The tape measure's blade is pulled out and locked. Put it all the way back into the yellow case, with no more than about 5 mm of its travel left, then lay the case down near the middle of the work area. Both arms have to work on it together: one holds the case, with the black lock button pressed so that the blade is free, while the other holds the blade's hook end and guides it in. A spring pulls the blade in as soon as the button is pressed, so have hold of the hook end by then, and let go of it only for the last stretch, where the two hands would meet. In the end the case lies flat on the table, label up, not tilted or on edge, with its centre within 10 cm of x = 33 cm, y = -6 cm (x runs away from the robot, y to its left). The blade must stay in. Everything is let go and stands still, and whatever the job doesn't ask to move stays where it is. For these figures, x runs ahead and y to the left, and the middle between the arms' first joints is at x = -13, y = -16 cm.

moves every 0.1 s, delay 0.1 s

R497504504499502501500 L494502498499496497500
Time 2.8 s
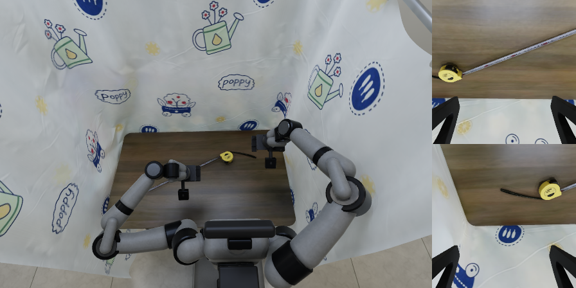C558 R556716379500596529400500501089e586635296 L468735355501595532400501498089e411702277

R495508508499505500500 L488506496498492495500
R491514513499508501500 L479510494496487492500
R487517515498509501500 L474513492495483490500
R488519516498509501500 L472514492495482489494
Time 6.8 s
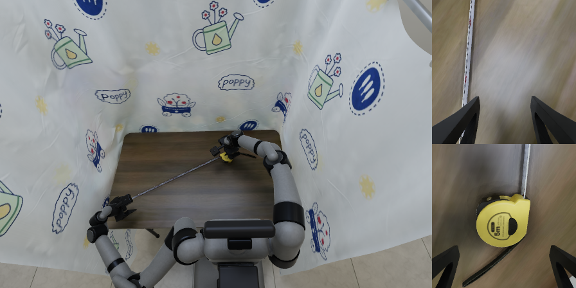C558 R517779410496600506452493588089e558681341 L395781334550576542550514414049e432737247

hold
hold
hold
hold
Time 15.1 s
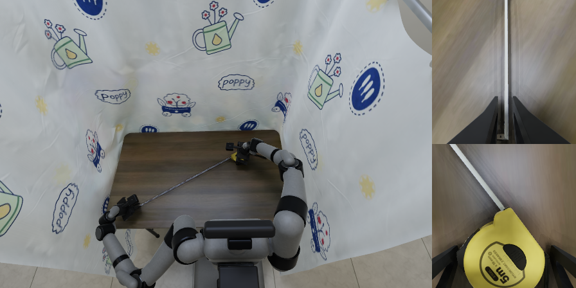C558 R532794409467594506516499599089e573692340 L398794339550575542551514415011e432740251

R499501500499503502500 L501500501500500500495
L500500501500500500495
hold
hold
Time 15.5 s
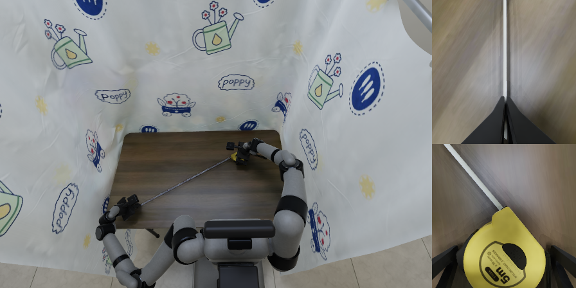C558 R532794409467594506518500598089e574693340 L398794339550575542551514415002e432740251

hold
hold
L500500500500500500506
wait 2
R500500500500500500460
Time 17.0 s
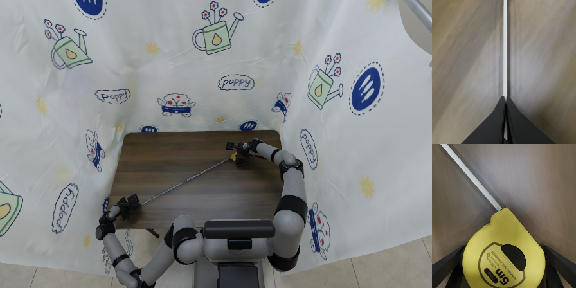C558 R531794409466594506519501598074e574693340 L398794339550575543551514415002e432740251

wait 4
R499497500 L504497502
R497494499 L508494505
R491494497 L518494512
R487493497 L523496516
R484495497 L528498519
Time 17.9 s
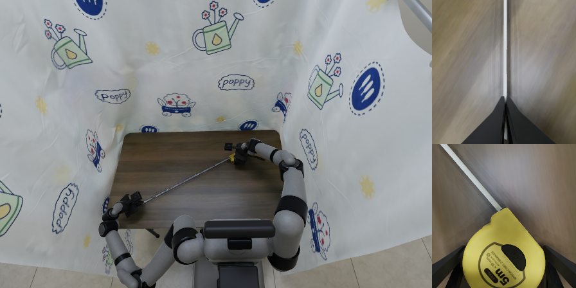C558 R528793407466594505519502598074e573692340 L404791344550575543551514415002e433741250

R482497496 L529500519
R483499496 L527502517
R481498496 L526501518
R480497496 L528501520e507509506
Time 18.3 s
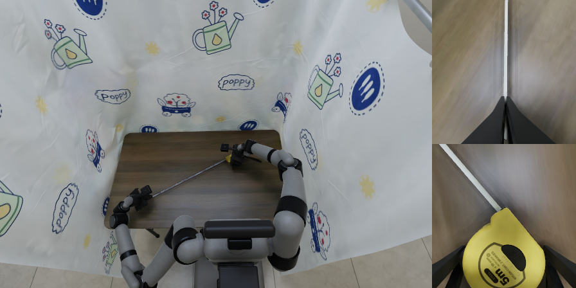C558 R523793404467594505520502598074e572692340 L416792351550575542551514415002e434742250

R480497496 L527499520e507510508
R479497496 L527498520
R478497496 L528498521
R478497495 L528498521
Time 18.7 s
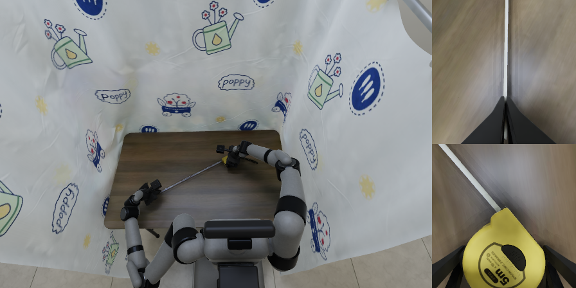C558 R517793402468594505520501598074e570692341 L427792359550576542551513415002e435745253

R477498495 L528498521
R477498494 L529498522
R477498493 L527497521
R475498493 L527496521
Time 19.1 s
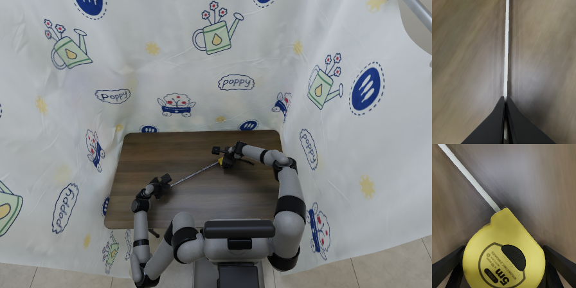C558 R511793400468595506520501598074e567693341 L438792367551575542551513415002e435746258

R474498493 L529496522e500504517
R475498493 L528496522
R474497493501499503490 L527495523
R473497493501499503490 L528495524
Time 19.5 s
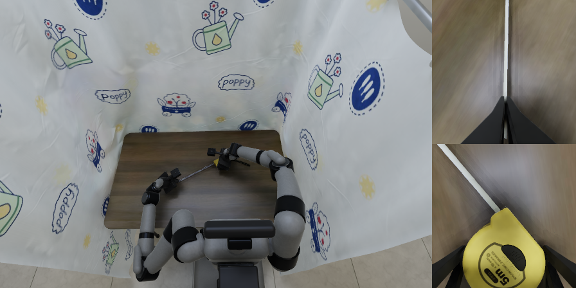C558 R505793399469595507520499598074e564694342 L449792374551576541551512415002e434747264

R472497492500499503490 L527494523
R472496492500498503490 L523494521
R474496492499498503490 L521494519
R475497492499499503490 L518494517
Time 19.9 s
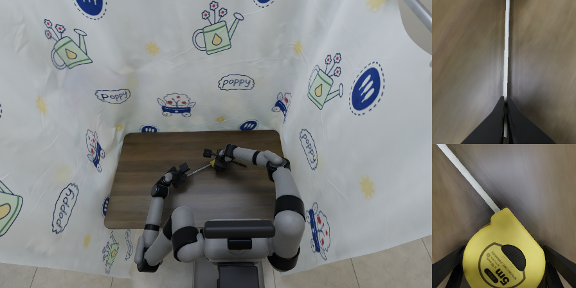C558 R500793397469595508520498598074e562695342 L460792382551576541550512414002e434748271

R477497492499499503490 L513495514
R480497493499498503490 L510496512
R485497495499499503490 L506497509
R487498496 L504498508
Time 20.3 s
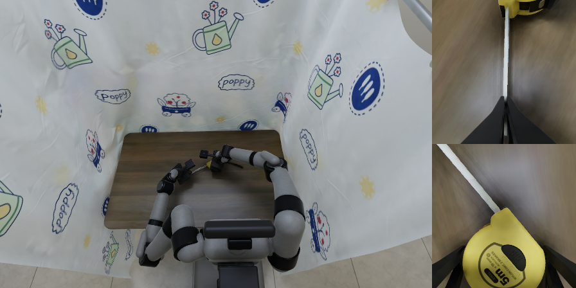C558 R496793396468595507520499598074e560695342 L465791385551575541550513414002e435748275

R487498495 L504499508
R486498494 L505498507
R483497493500498503490 L504497507
R482497493499498503490 L505497507
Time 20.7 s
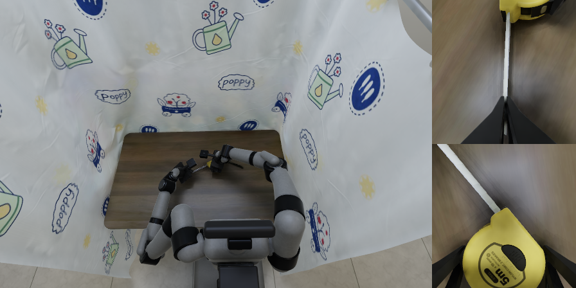C558 R496793396469595508521498598074e559695342 L466791386550576541550513415002e435748277

R481497492499498503490 L506497508
R482497492499498503490 L505497507
R483498493499498504490 L503496505501500500534
R484498493499498504490 L501497504501500500534e497497503
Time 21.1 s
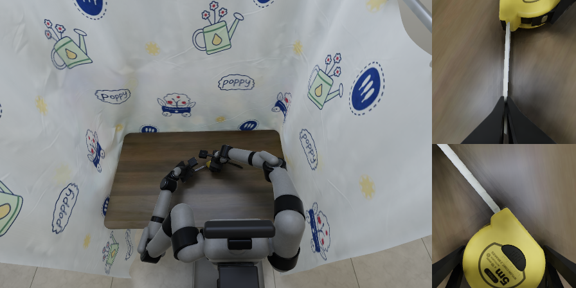C558 R495793395469595508521498598074e559695342 L468791388551576541550513414013e435748278

R487497495499498503490 L500498503501499500522
R490496497 L501500501500500500505
R491495498
R492496500
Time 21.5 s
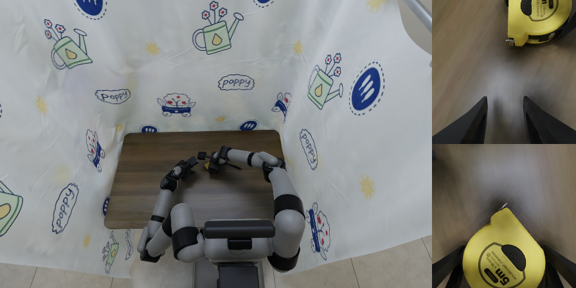C558 R493793394468594507520500598074e558696342 L468790389551575542550514415035e435748278

R495497500
R498498500
hold
hold
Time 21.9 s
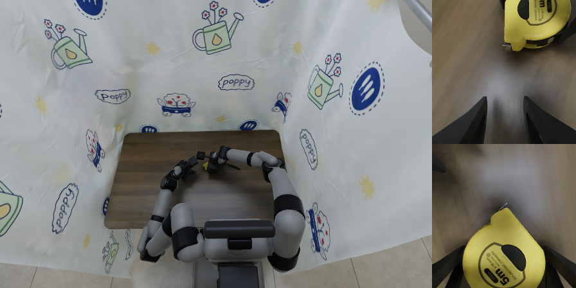C558 R491793394467594506519500598074e558696342 L468790389550575542550514415035e435748279

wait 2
R500503500 L497495498500500500505
R500505500 L495491497500500500505
R501505500500501500517 L490480495500500500513
R500504499500500500517 L488473492500500500511
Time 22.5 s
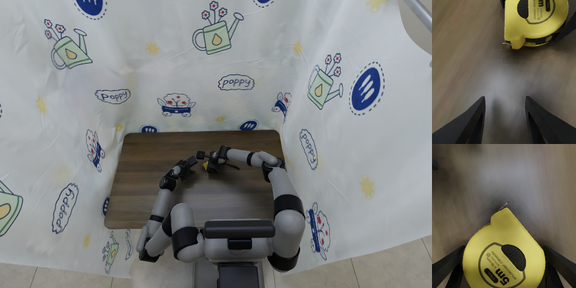C558 R491793394466594506519500598075e558696342 L466787388551575542551513415043e433747278

R500502500500500500515 L487470491500500500517
R501503500 L489472490500500500512
R502494500 L491474491500501500515
R503485500 L493475492500501500510
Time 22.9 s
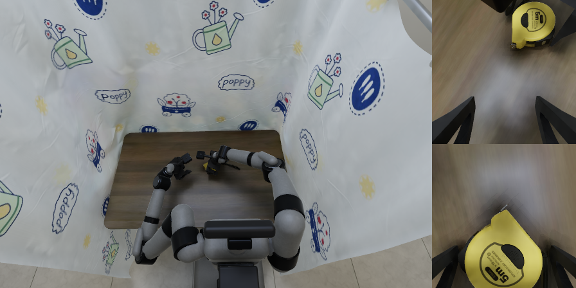C558 R491792394465594506519500598089e559695342 L461775386550575543551514415062e431745276

R504476501 L496484494500500500509
R509475506 L498492496500500500505
R511479505 L500497496e495495498
R508484502 L499496497e494494498
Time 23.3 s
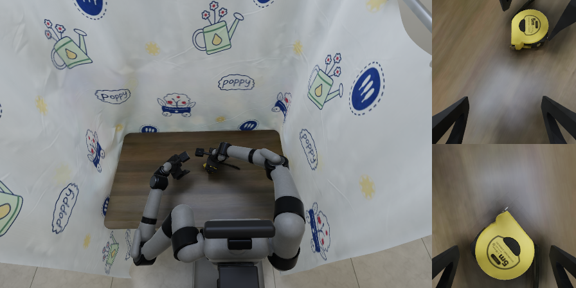C558 R491783394465593507518500598089e560690342 L460770384551575542551512415071e430744275

R506490501 L498496499
R506492501 L499497499
R506493500
R505493501
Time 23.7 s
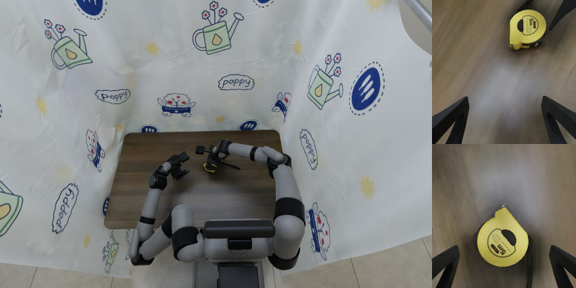C558 R491779394465593506518500598089e562687342 L460770384551575542551513415071e429742275

R505494501
R505495501
R505495501
R505495501
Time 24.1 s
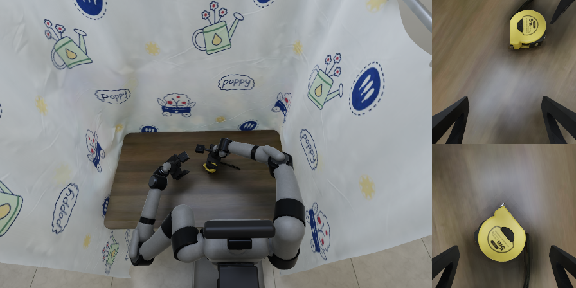C558 R492776395465593507518500598089e562685342 L459769384551575542551513415071e428742275

R505496500
R505499500 Le496496500
R504501500 Le496496500
R504501500
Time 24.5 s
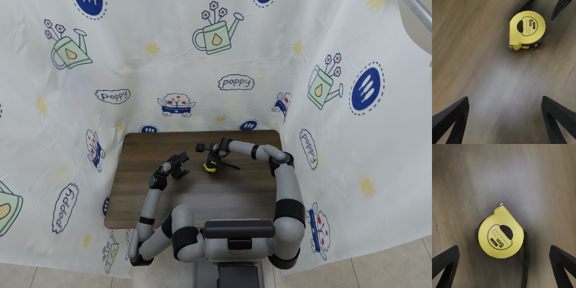C558 R492775395465593507518500598089e563684342 L460769384551575542551513415071e428742274

R504501500
R504501500
R503501500
R502501500
